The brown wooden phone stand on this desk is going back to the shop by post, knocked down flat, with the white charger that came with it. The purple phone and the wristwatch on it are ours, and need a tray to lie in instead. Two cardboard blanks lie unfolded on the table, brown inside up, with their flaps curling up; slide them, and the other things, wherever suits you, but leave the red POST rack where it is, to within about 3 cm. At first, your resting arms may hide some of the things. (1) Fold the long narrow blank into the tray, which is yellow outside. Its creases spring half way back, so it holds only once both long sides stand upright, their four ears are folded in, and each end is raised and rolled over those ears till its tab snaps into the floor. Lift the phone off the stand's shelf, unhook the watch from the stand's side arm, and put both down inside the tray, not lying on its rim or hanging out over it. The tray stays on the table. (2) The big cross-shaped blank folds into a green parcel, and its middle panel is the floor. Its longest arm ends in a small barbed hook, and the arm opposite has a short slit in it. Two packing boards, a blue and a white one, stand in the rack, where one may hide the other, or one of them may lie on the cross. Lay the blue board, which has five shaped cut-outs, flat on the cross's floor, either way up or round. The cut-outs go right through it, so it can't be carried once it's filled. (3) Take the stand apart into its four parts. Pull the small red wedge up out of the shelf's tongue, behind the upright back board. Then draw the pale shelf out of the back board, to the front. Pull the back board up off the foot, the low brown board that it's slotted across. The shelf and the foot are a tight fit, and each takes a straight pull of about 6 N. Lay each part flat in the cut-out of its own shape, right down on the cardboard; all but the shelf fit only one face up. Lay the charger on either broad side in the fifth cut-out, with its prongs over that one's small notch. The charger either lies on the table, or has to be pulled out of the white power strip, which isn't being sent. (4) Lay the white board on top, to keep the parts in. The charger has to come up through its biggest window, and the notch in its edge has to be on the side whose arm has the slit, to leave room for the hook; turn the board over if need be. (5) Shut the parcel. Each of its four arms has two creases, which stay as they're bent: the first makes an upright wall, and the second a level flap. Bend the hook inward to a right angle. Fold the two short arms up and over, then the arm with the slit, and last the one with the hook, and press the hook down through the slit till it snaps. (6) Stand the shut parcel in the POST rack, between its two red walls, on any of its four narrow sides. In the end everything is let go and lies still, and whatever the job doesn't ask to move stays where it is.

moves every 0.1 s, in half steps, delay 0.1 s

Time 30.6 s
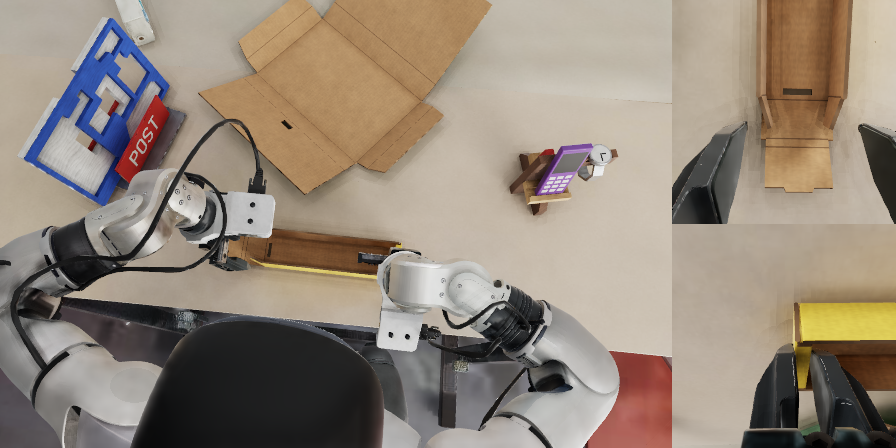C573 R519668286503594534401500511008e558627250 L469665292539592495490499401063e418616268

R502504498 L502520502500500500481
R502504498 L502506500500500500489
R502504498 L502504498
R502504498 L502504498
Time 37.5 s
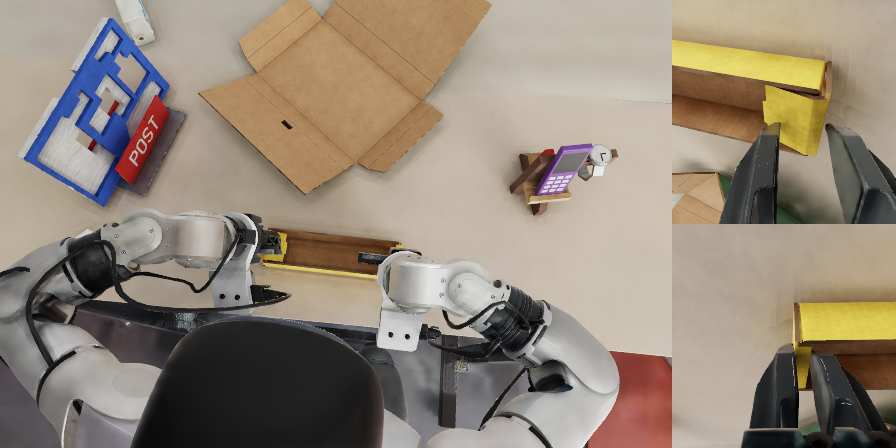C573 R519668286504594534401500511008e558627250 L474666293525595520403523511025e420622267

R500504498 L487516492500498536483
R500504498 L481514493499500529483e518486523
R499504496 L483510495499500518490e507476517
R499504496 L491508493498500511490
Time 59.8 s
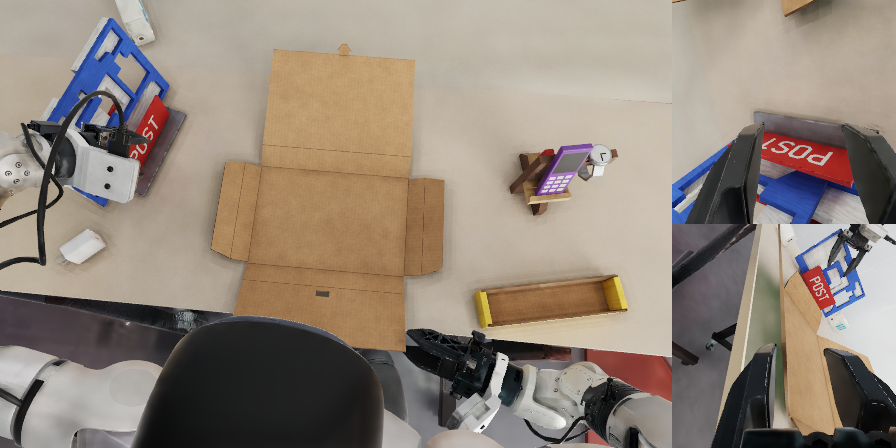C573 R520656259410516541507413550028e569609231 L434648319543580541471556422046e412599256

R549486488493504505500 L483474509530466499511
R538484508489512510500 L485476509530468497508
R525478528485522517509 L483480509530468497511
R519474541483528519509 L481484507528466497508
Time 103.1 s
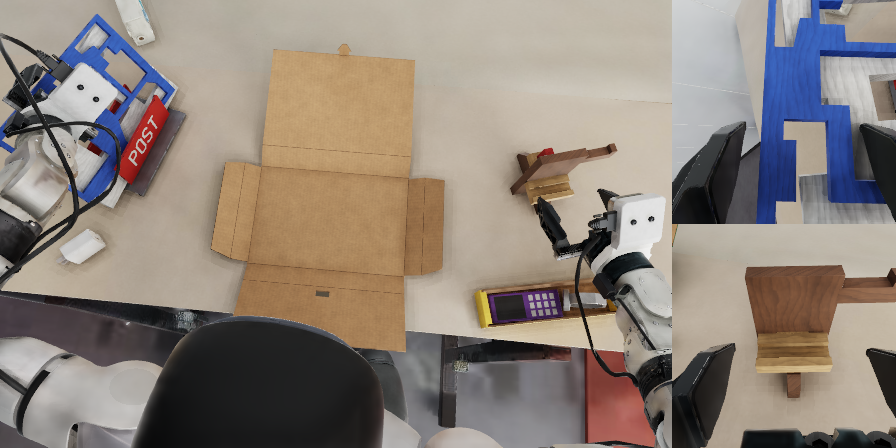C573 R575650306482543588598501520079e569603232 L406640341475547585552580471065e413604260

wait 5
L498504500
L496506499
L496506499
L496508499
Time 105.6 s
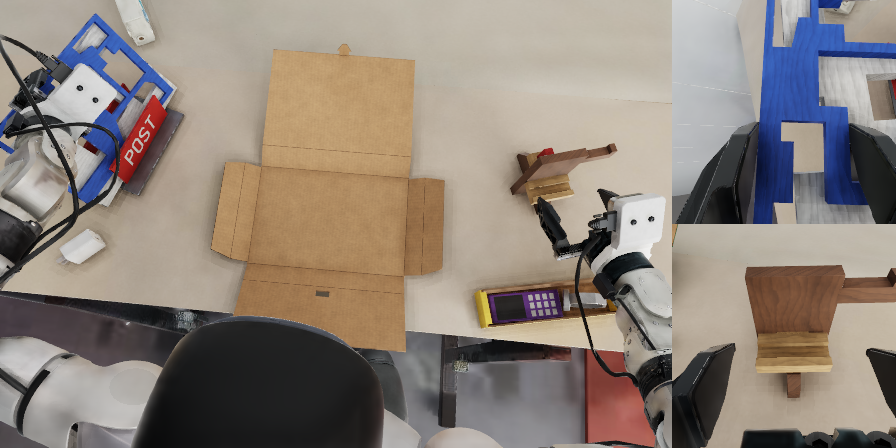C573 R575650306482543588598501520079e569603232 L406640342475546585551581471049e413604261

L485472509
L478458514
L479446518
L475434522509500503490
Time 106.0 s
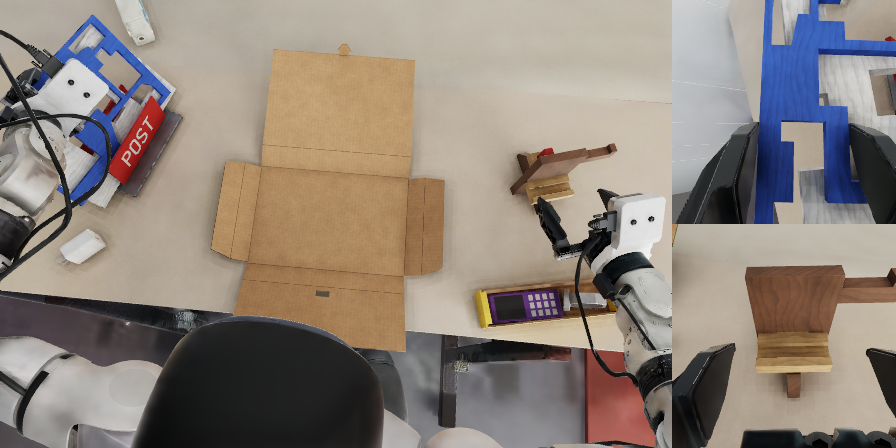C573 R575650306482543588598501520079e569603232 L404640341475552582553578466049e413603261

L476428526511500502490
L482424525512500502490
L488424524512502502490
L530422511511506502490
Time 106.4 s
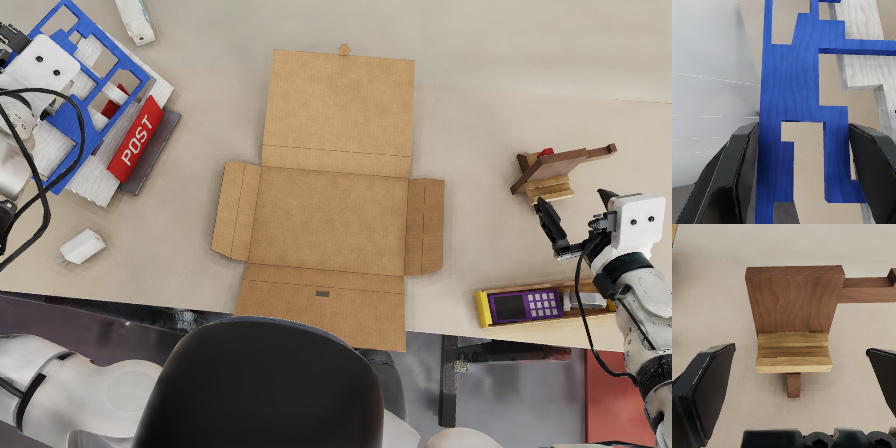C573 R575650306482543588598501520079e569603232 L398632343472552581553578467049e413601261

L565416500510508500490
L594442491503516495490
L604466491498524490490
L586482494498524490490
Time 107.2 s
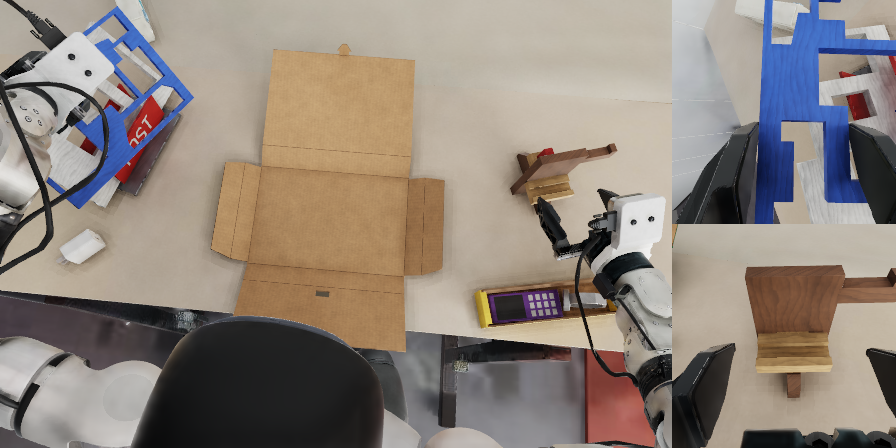C573 R575650306482543588598501520079e569603232 L417628337487564576553569451049e413598260

L593498499497532482490
L589498500497532484490
L593498499497532482490
L599502496495534483490
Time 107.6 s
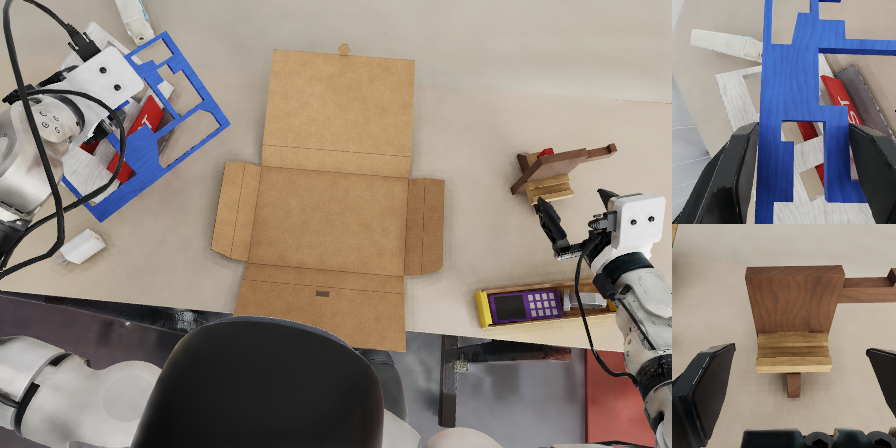C573 R575650306482543588598501520079e569603232 L427633333502571570551560438049e414598261

L591498499497532484490
L593496499497534482490
L597498496495534481490
L589498498497530482490e510520523
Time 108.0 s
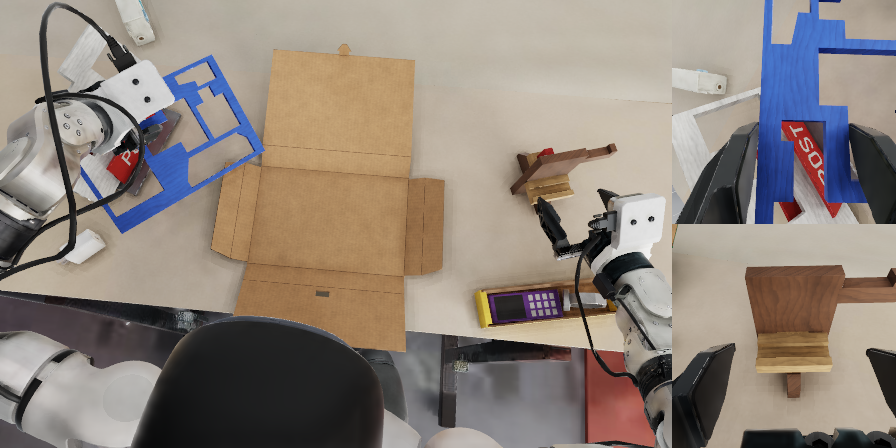C573 R575650306482543588598501520079e569603232 L439637330517577562546549426049e414599263

L588500496495530483490e512522524
L591496497497532482490
L581488501501530484490
L583492501499530482490
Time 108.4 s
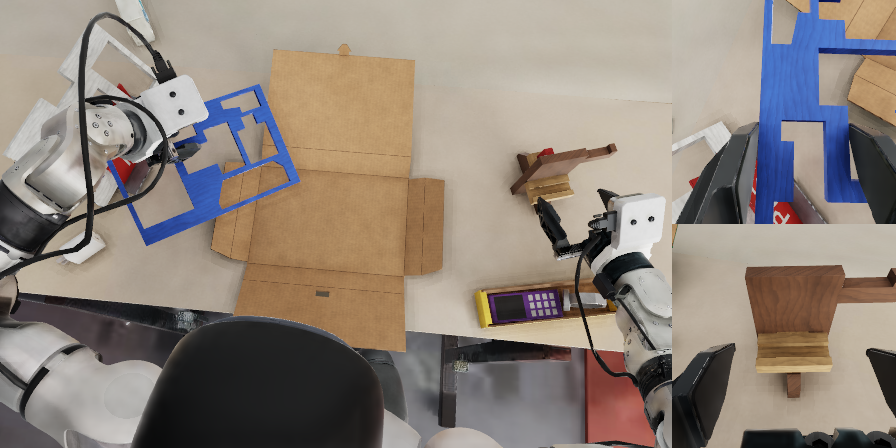C573 R575650306482543588598501520079e569603232 L451643327532581549538536415049e416603266

L588496496497532482490
L585498496497530484490
L583496497499528482490
L588498496497530480490
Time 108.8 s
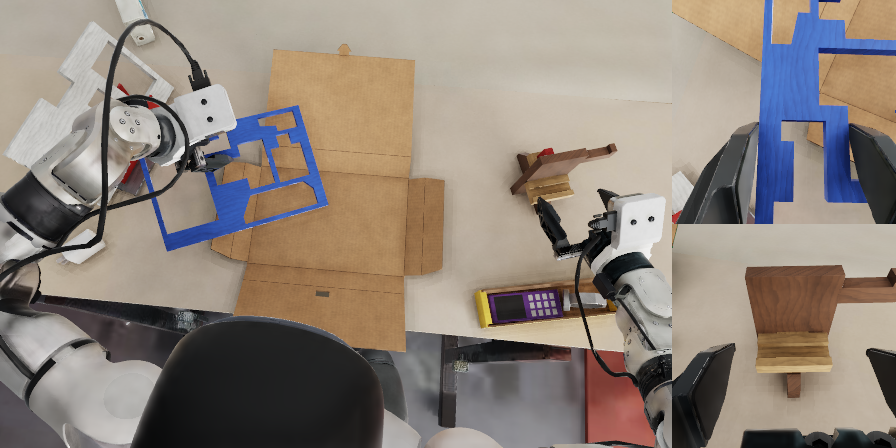C573 R575650306482543588598501520079e569603232 L462647324544582536529525408049e419606270

L585496496497530482490
L584498494497530482490
L588498494497530480490
L582494495499528482490
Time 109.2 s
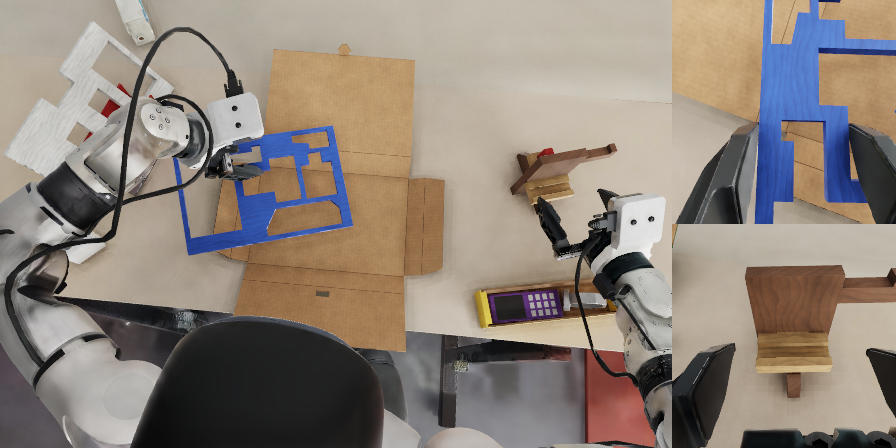C573 R575650306482543588598501520079e569603232 L473652321554581521519513403049e423610275

L584496492497530482490
L588496494497532480490
L582496495497528480490
L572498496499524482490
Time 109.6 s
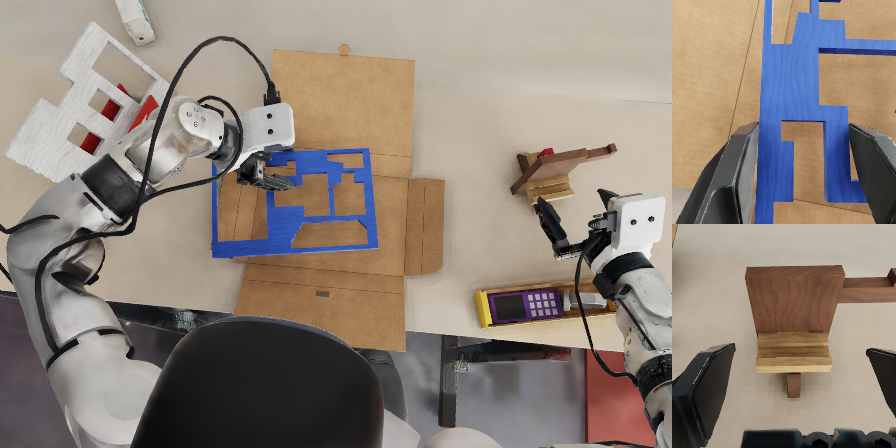C573 R575650306482543588598501520079e569603232 L484656317563578505506502400049e430614279

L567500499501522484490
L566500497503522483490
L551494502506518487490
L537494504508514489490
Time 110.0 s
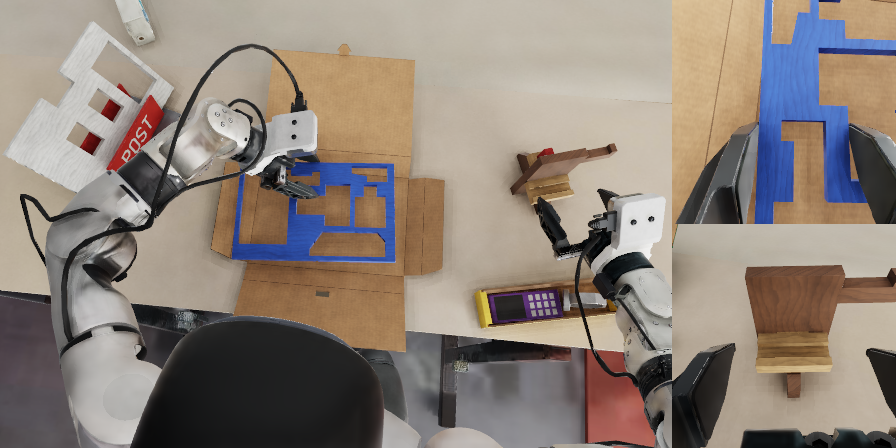C573 R575650306482543588598501520079e569603232 L492661315567574495497495400049e435618281

L529498505511510490490
L527498506511508490490
L530494507511508490490
L530490507511508490490
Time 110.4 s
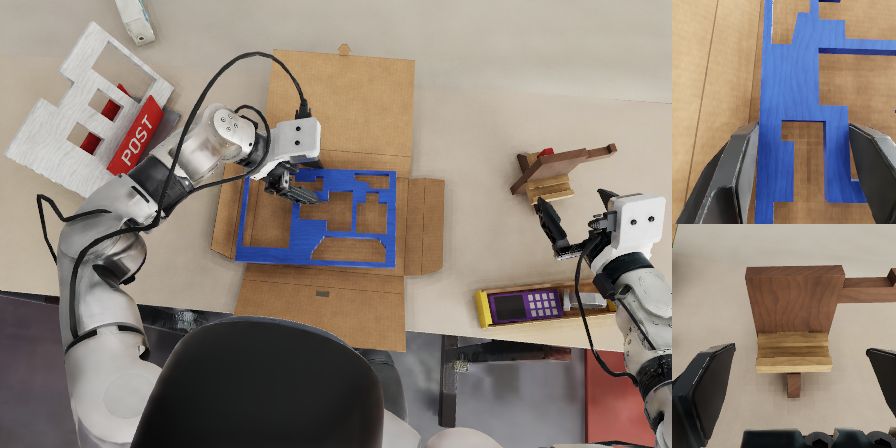C573 R575650306482543588598501520079e569603232 L493665315568573492496493400049e437620281

L530490507513508490490
L528492508513508492490
L530488507513508492490
L530482507511508492490
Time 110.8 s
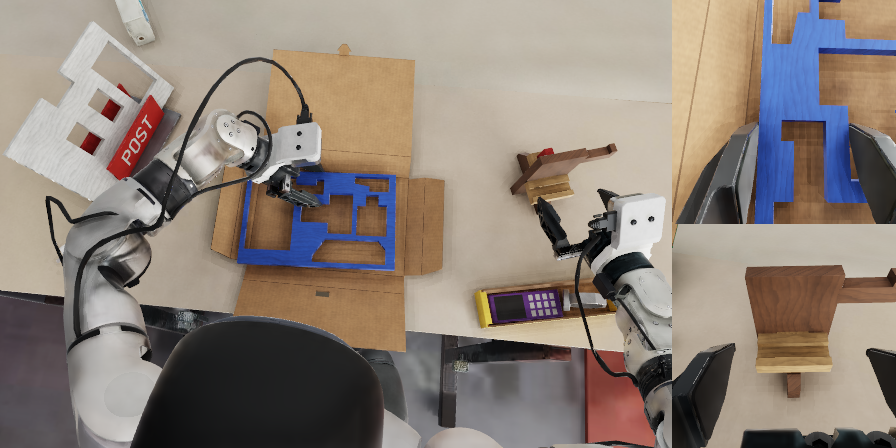C573 R575650306482543588598501520079e569603232 L493668315568573492495494400049e438622281

L528480508511508490490e511506502
L526478508511508490490e511506502
L526474508511506490490
L526474508511506492490
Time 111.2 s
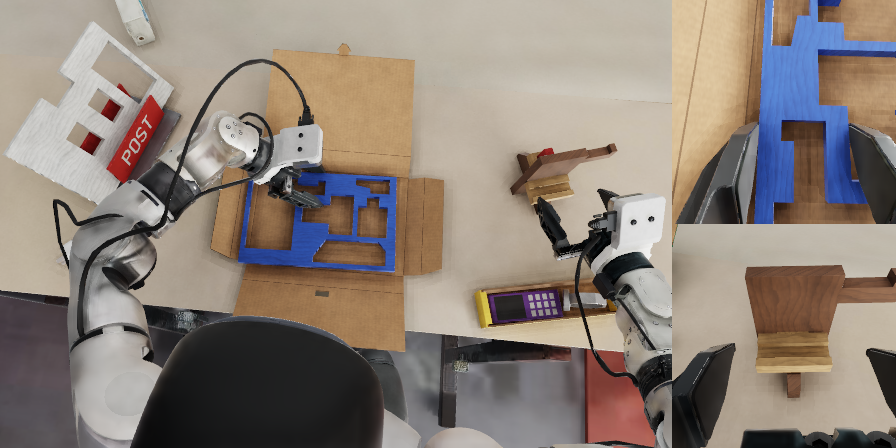C573 R575650306482543588598501520079e569603232 L493669315568573492495494400049e439623281

L528474508511506492490
L523476506509506492490
L517482505507504495490
L511488504505502495490
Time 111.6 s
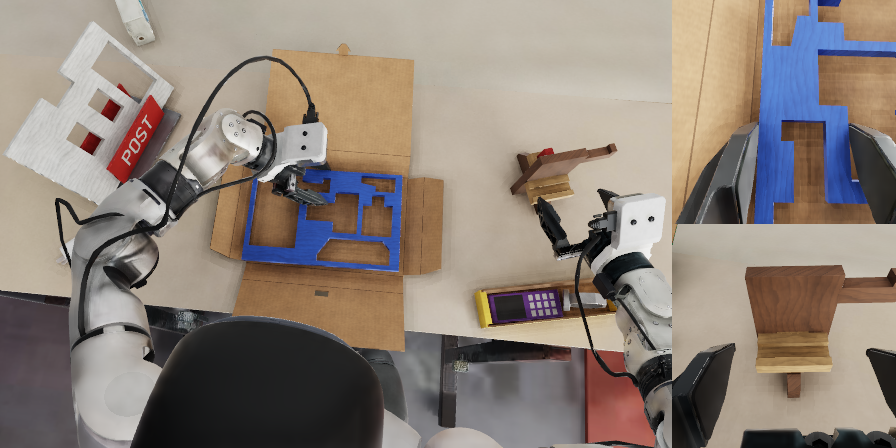C573 R575650306482543588598501520079e569603232 L495667315569572492492497400049e439623281

L504494501
L502496502
hold
L496502501
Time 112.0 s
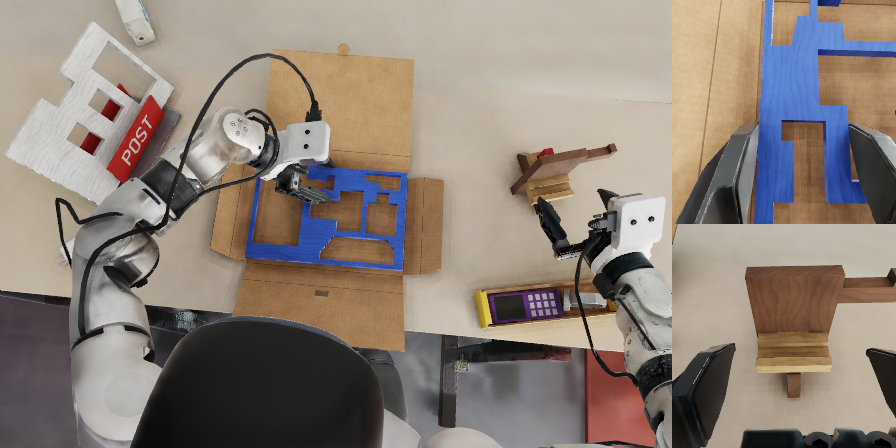C573 R575650306482543588598501520079e569603232 L497665316571570493491499400049e439623281

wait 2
L498508500499500504490
L500512500
L500518500497500507490
L502518498497502507490
L502518498499502506490
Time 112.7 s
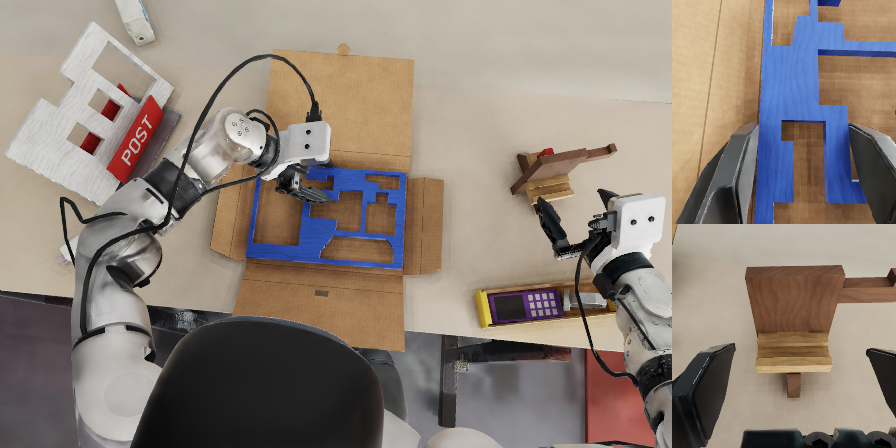C573 R575650306482543588598501520079e569603232 L497667316569572493492498400049e440623282

L502518498
L502514498
L501516496
L499520494
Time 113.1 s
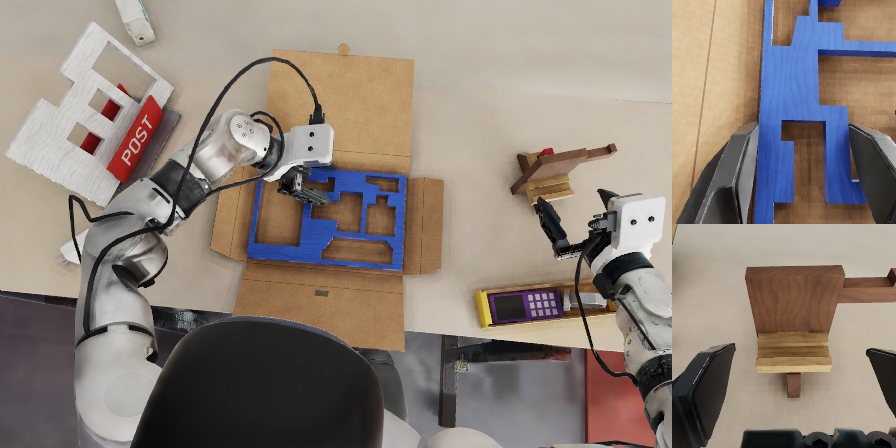C573 R575650306482543588598501520079e569603232 L497669316568573493492498400049e442623282

L501518494
L501512496
L501508496
L499506496
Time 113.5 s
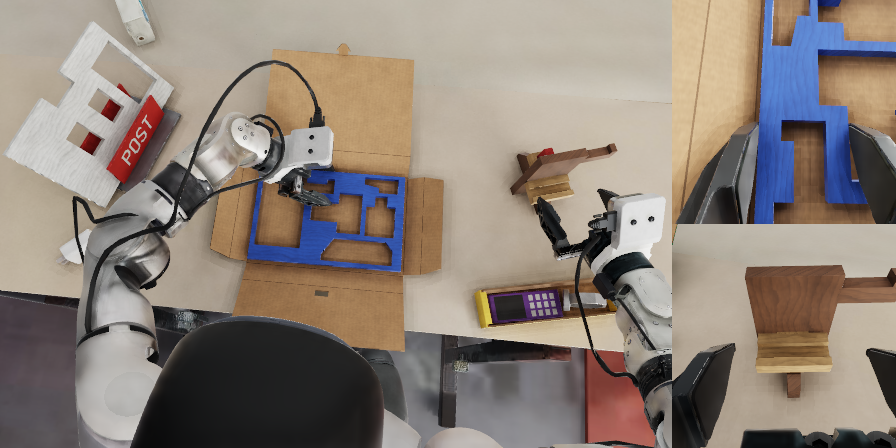C573 R575650306482543588598501520079e569603232 L497670316568573493492498400049e442624282

L499506496
L499506496
L499504496
L499504496
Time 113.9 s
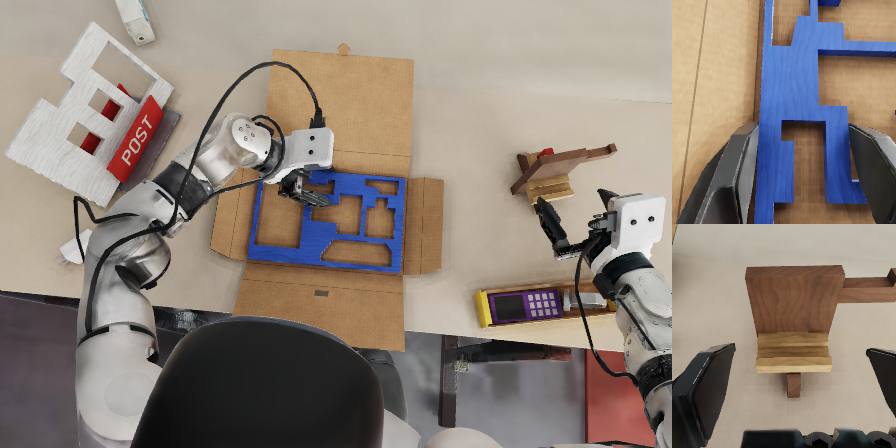C573 R575650306482543588598501520079e569603232 L497671316568573493491498400049e442624282

L499504496
L500504498
L500502498
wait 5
L500502498500500500514
L500502498500500500510
L500502498500500500507
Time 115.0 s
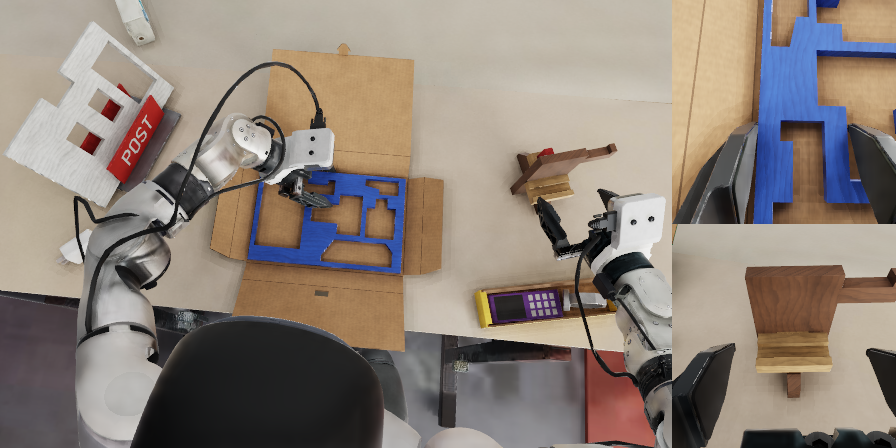C573 R575650306482543588598501520079e569603232 L497671316568573492491498400054e442624282

L498502502
L498502502
hold
L498486502
L498470502
L498454502
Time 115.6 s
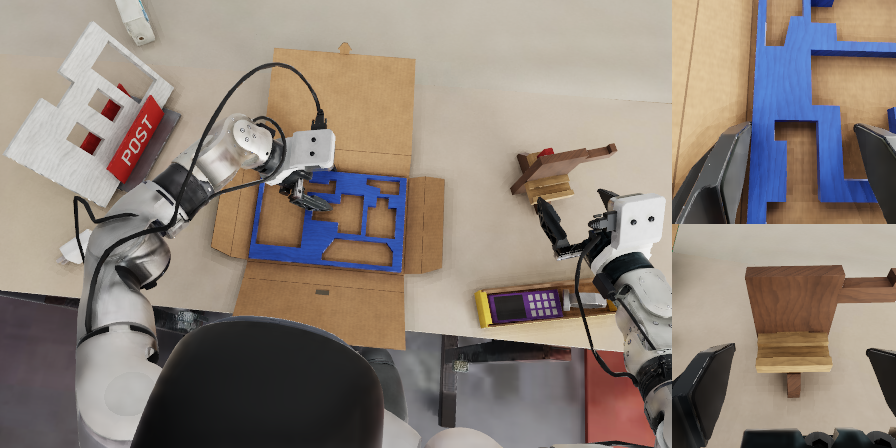C573 R575650306482543588598501520079e569603232 L497671315567574492491498400058e442624282

L503440504
L509442503503502493488
L509452503501502494488
L509466505501502494475
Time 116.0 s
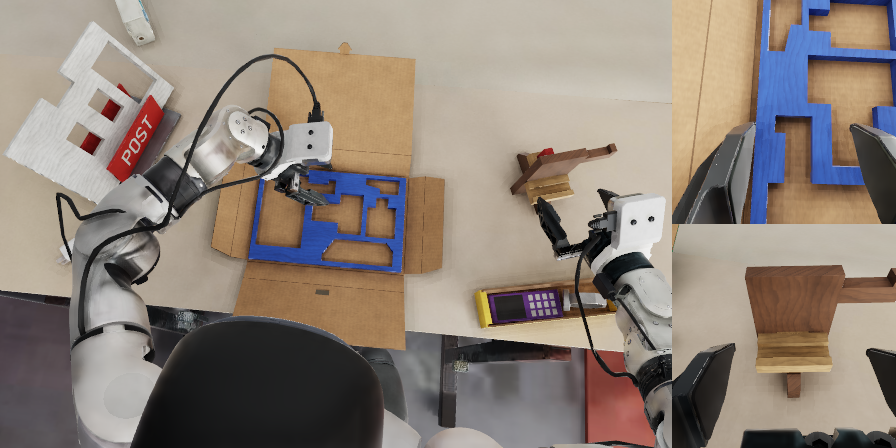C573 R575650306482543588598501520079e569603232 L495666315566575493493497400050e440621282

L509470507503502493481
L509476507505502493490
L509476507505502493500
L507476507505502495500
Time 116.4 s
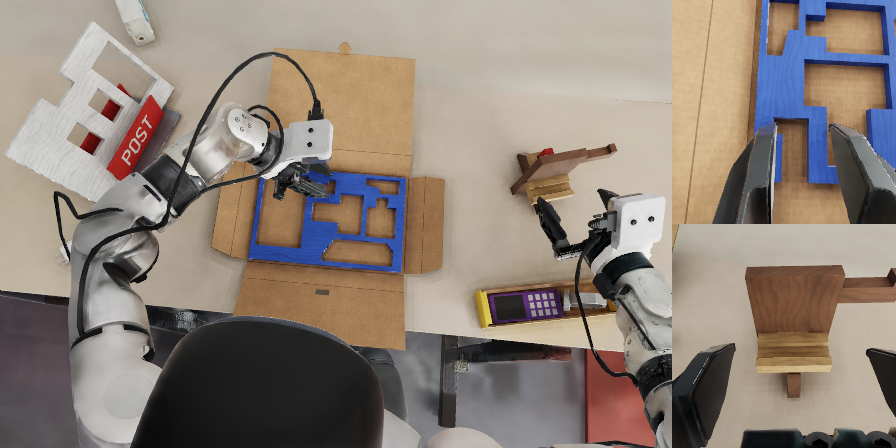C573 R575650306482543588598501520079e569603232 L496665315566575492492496400029e440621282

L507476505503502495500
L507482505
L505488503
L502494502
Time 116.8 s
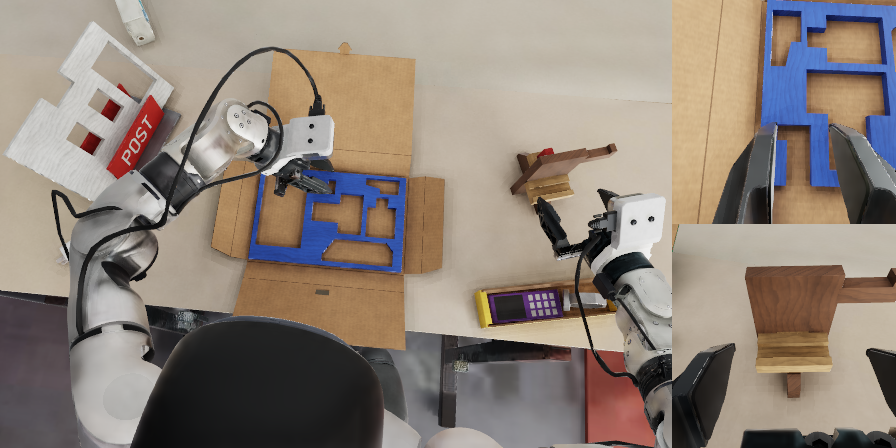C573 R575650306482543588598501520079e569603232 L496662316567574493492498400029e440620282

hold
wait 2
L498500498500500498500e498502498
L497500492495498493500e491510493
L491500483491498483500e479520485
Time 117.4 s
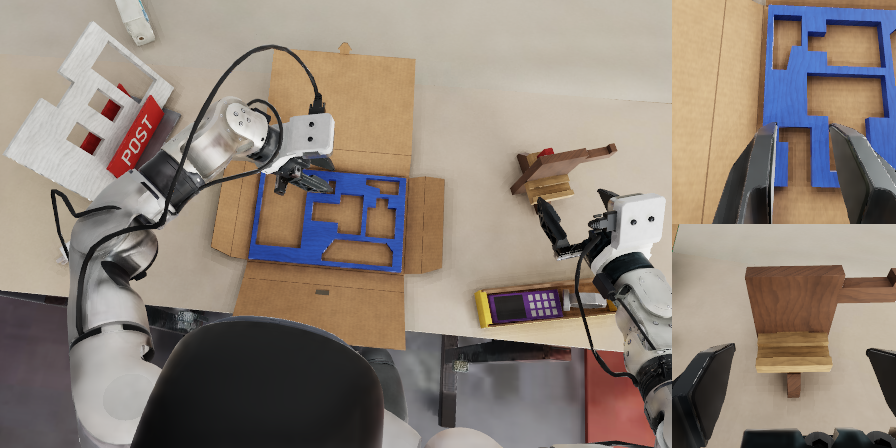C573 R575650306482543588598501520079e569603232 L497662316568573493492498400029e439620282

L486500474486496476500e469530475
L477492471485494468500e460536466
L471484470486490464500e454538457
L459476472490488461500e449538448
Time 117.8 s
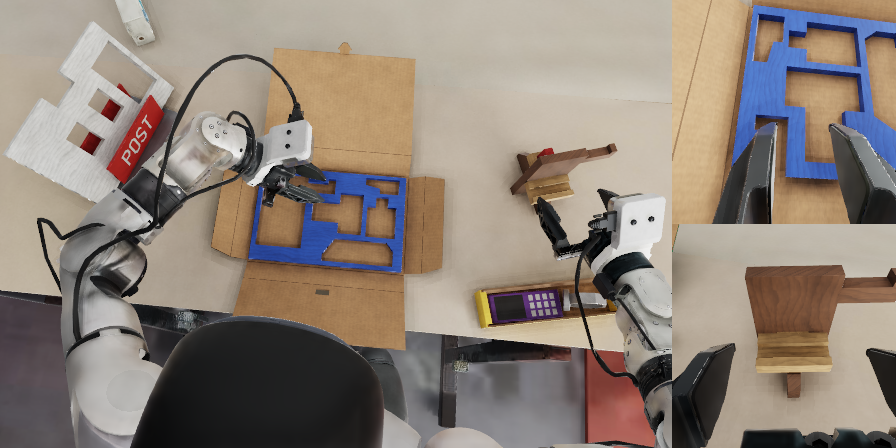C573 R575650306482543588598501520079e569603232 L493662311578562490495489401029e434625277

L447468474494486463500e445534438
L435462474498484464500e444526432
L425460474505482469500e445518426
L420456473510484476500e447508424
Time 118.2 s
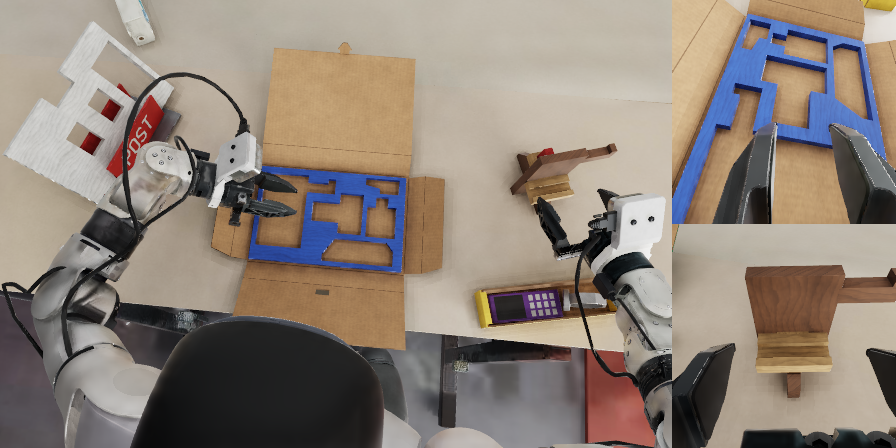C573 R575650306482543588598501520079e569603232 L482660306590544495503484401029e425631266

L420454471513486482500e451498425
L422454468516490489500e456488428
L427456463517492495500e462482431
L437458462518496499500e468478438
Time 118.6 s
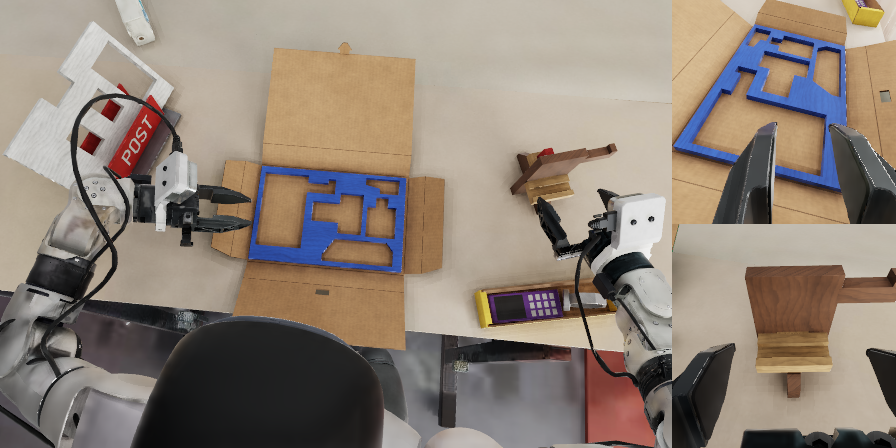C573 R575650306482543588598501520079e569603232 L468654301593536506511489401029e416631253

L449462464514500502500e473476450
L463468470513502504500e479476461
L473476474509502505500e485480470
L483486481505502503500e491486479
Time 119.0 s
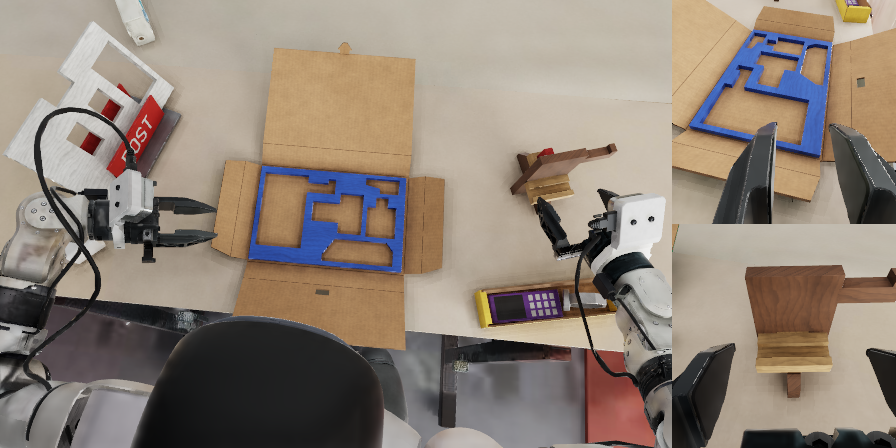C573 R575650306482543588598501520079e569603232 L459648295593536510512497401029e412627245

L492494487e496492488
L497502492
L497506492
L497506492
